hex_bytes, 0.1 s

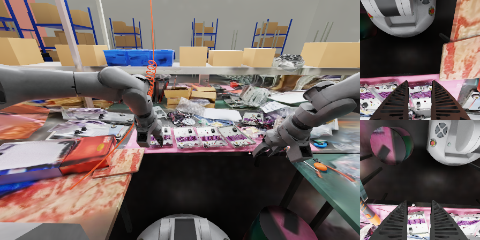R 363 423 500, -4 89 45, -100 0 -9, 57. L -122 422 572, 2 89 45, -100 0 4, 56. Base. Camera 557, 0 46 89, 100 0 0

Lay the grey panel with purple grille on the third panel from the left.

80080080080080080087B80080080080080080086C83D7E8808
